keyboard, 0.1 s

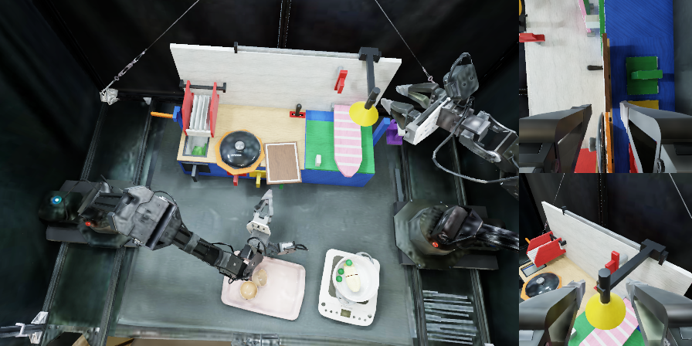R 289 574 410, -62 31 72, 76 2 65, 40. L 36 873 287, 37 3 93, -4 100 -2, 27. Camera 990, 1 93 38, 100 -1 0

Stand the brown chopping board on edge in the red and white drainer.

R> r1 x1 L> d2 r1 w5
